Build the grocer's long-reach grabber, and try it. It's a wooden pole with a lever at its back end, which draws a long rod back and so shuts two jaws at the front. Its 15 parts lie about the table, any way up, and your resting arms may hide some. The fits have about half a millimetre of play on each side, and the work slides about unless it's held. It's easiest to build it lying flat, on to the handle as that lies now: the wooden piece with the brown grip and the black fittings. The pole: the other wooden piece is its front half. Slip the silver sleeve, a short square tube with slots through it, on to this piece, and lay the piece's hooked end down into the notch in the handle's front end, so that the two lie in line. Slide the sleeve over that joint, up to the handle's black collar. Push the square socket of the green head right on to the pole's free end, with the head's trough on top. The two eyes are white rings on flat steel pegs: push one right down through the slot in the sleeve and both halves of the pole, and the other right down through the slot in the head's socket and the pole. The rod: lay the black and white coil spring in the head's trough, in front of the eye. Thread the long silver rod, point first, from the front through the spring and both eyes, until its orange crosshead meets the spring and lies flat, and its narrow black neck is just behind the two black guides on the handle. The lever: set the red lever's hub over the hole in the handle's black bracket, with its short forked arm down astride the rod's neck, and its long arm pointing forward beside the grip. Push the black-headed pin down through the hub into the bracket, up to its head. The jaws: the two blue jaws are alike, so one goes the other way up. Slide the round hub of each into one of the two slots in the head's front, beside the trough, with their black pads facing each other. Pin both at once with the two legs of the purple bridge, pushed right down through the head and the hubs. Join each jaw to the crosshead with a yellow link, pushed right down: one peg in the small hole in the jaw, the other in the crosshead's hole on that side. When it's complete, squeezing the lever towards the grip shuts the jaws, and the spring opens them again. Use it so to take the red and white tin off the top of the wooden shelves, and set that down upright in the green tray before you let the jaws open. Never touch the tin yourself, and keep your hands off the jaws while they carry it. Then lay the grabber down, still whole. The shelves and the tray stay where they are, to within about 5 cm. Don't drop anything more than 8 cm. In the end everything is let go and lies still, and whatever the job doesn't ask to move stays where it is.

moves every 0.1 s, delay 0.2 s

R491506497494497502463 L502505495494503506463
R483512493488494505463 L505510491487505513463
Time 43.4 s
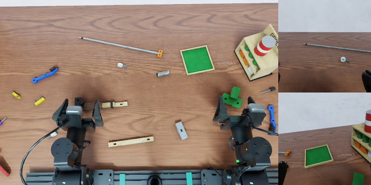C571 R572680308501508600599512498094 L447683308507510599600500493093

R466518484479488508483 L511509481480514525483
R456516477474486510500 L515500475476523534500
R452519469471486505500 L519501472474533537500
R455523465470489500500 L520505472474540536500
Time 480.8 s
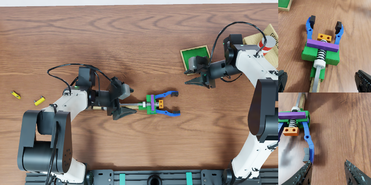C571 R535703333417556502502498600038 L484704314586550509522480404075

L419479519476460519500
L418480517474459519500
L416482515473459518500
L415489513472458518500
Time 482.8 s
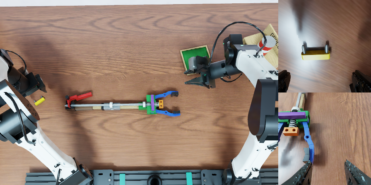C571 R535703333417556502502498600038 L392717321512598487582497557069

L497499497499497501500
L497499497499497501500
L497499497500497501500
L497499497500497501500
L497499497499497501500
L497498498500497501500
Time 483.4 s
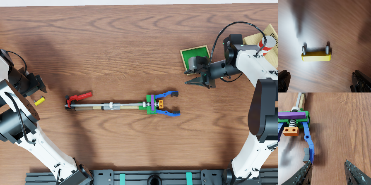C571 R535703333417556502502498600038 L392718320512598487582498558069

L497498498500497501500
L497498498500497501500
L497497498500497501500
L497497497500497501500
L497498498500497501500
L497498498
L497497498
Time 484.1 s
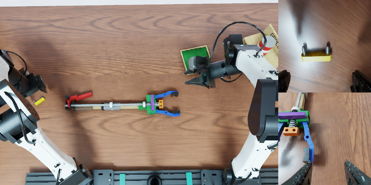C571 R535703333417556502502498600038 L392718320512598487581498558069

L497497498
L497497498
L497497498
L497497498
L497497498
L498497499
L499497499
L500497500
L500497500
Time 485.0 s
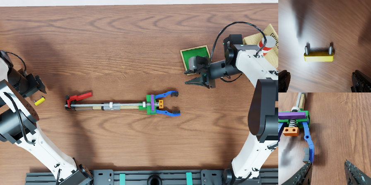C571 R535703333417556502502498600038 L391718320512598487580498560069

L500497500
L500497501
L499497501
L499497501
L499501500
L498504500
L498509499500499501500
L498510499
L499511498
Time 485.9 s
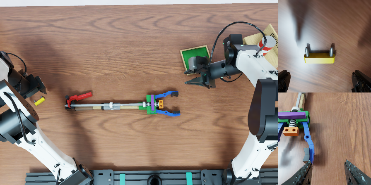C571 R535703333417556502502498600038 L391719320511599487580499560069

L499511498
L500512498
L501513498
L502514497499500499500
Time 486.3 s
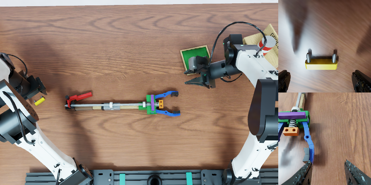C571 R535703333417556502502498600038 L390721320510599488579499561069

L502512497
L502510497
L501507498
L501506499
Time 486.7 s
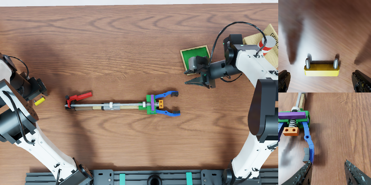C571 R535703333417556502502498600038 L391724319510599488579499561069

L501506499
L501506499
L501506499
L501505499
L501505499
L501505499
L501505499
L501505499
L501505499
L500503500
hold
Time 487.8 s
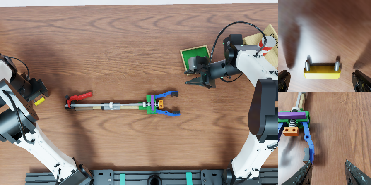C571 R535703333417556502502498600038 L391725319510599488579499561069

hold
hold
hold
L500500501500500500460
L500500501500500500460
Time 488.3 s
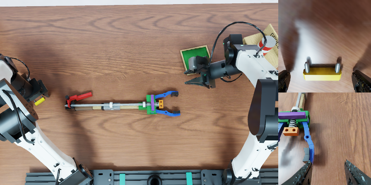C571 R535703333417556502502498600038 L391726318511599487579499561069

L500499501500500500460
L500499501500500501460
L500499501500500501460
L500499501500500500460
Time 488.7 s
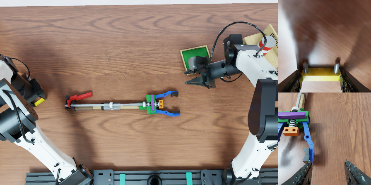C571 R535703333417556502502498600038 L391726318511599487579499561041

R497496502494504499494 L497489505502500502490
R495492504487508499494 L495479508504500504490
R490482508474517496500 L493467510506500504490
R486474513464525494500 L493456511506500505490
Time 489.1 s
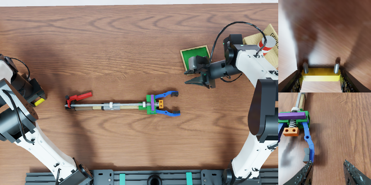C571 R535703334418557502505503600033 L391726318511599487579499561041

R480470515456531492500 L501445514508498504490
R479468514452535492500 L509439516511496504490
R480468514451538491500 L534445521513490499490
R481470514450540490500 L556452526515485494490
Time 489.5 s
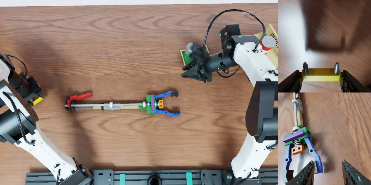C571 R531694337421561500530539587033 L391717318511599487578500563041

R481472515450542490500 L580461528514482487490
R480476515451543490500 L591468524511479482490
R480482514452543490500 L592470522508477479490
R480483513454542490500 L592469523506476477490
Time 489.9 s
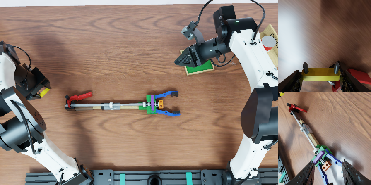C571 R526681341426567501560567544033 L410707324519598499568488573041

R480487509467534492500 L592467523503477475490
R480491506479526494500 L594467522500477474490
R484499502487516495500 L594467520496479473490
R488500502494509496500 L594466517493480471490
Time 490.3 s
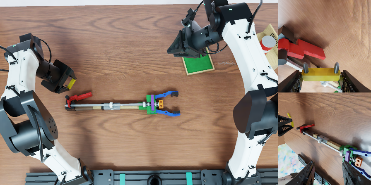C571 R520675343430571500571570494033 L438702330537593506548476584041

R493499502499505497500 L594464517490481471490
R495498502501503498500 L593462519487482471490
R496498500 L593461521483485471490
R496498498 L593464521479487471490
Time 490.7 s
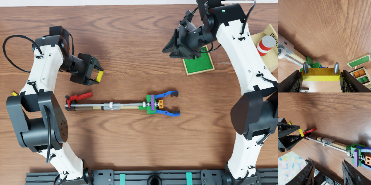C571 R517676344431573501572568485033 L466696334557582504527477594041

R496498497 L592466518475489472490
R496498497 L592465516473491474490
R496498497 L576466512476493478490
R497498497502499498500 L561469507479495481490
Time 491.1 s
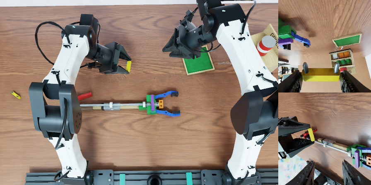C571 R517676344431572502571568483033 L493690342574567495513494599041

R497498497502499498500 L537475502486497487490
R497498497 L522479500491498491490
R498498498 L514481498496499493490
R498498498 L512483498498501494490
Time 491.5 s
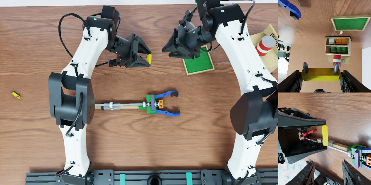C571 R517676344432573502572568484033 L505687344581557489507509599041

R498497498 L511484497499501495490
R498497498 L511485498501502495490
R498497498 L511485498501502495490
R498497498 L511485498501502495490
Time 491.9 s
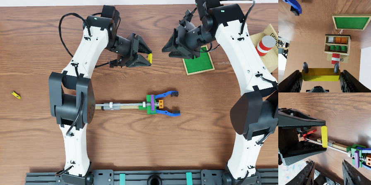C571 R517676344432573502572568484033 L506686344582556488506511599041

R498497498 L511485498501502495490
R498497498 L511485498501502495490
R498497498 L511486498501502495490
R498497498 L511486498501502495490
R499497499 L511486497501502495490
L510486497501502495490
L510486497501502495490
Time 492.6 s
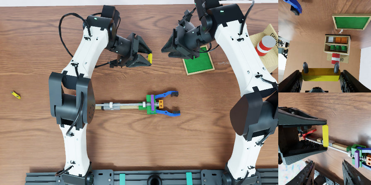C571 R516675343432573502572567485033 L506686344582556488506511599041

L510486497501502495490
L510486497501502496490
L510486497501502496490
L510486497501502496490
L510486497501502495490
L510486497501502495490
L510487498501502496490
L509487498501502497490
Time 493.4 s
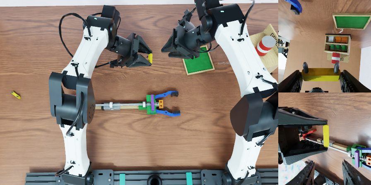C571 R516675343432574502573567485033 L506685344582555488507512599041

L509488499501502497490
L508489498501501497490
L507491498501501497490
R495505500498499499500 L510487496500502495490
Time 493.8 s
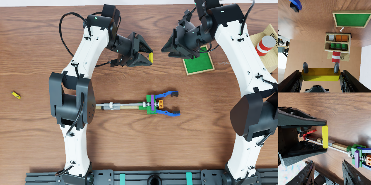C571 R516675343432574502573567485033 L507684344583555488507511599041

R491508500497498498500 L512484495501503494490
R489510501496497498500 L514481495502503493490
R492510503497498499500 L513482496502503494490
R496513505497499499500 L510484496502502495490
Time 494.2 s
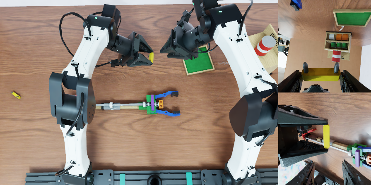C571 R514674342433574501573566487033 L507684344583554487508511599041

R499513505497500499500 L509485498502502496490
R499513505497500499500 L508485498502502496490
R499512505497500499500 L508485498502502496490
R501511505 L506488499502501497490
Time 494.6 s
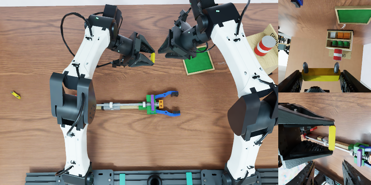C571 R514675342433574500574566487033 L508683344584553487508511599041

R503509505498501500500 L505491499
R506507505 L504492499501501499490
R508505504499502500500 L502495499
R508503503500502501500 L501496500501500500490
R508503503 L501497500
R508500502 L502497499
R508498502 L502497499
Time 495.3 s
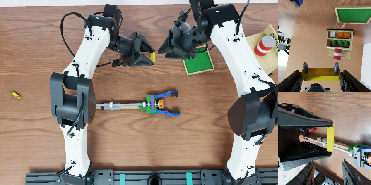C571 R514676342433574500574566487033 L508683344584553487508511599041

R507498502 L502496499
R507498502 L502496498
R507498503 L503496498
R507499503 L503496498
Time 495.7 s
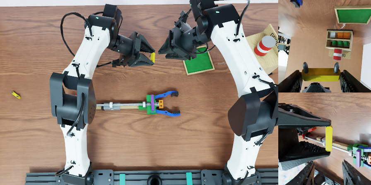C571 R514676342433574500574566486033 L508683344584553487508511599041

R507499503 L503496498
R506499503 L502496499
R506499503 L502496499
R507499503 L502496499
R507499503 L502496499
R507499503 L502496499
R506499503 L501496499
R506499503 L501496499
R505499502 L501496499
R504499501 L502496499
R504499501 L502496499
R503499501 L502496499
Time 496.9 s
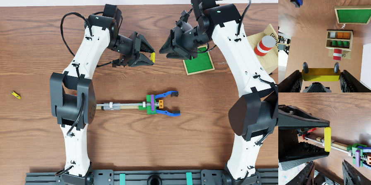C571 R515676343433574501574566486033 L508683344584553487508511599041

R503499501 L501496499
R504499501 L501496499
R504499501 L501496499
R503499501 L501496499
R503499501 L501496499
R503499501 L501496499
R503499501 L501497499
R500502502499500501500 L501497499
R496504502498499500500 L501497499
R494506502497498500500 L501497499
R494506502 L501497499
R494507504 L501497499
R494510504 L501497499
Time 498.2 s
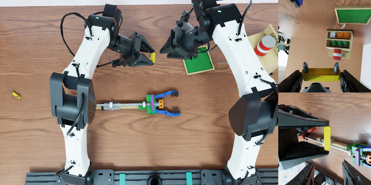C571 R515675343433574501574566486033 L508683344584553487508512599041

R494510504 L501497499
R495510503 L501497500
R500506502499500500500 L501497500
R504502501501501501500 L501497499
R503502500 L501497500
R502500499 L501497499
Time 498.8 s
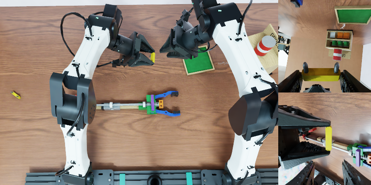C571 R515675343433574501573566486033 L508683344584553487508512599041

R501497500 L501497499
R501498501 L501497499
L501497499
L501497499
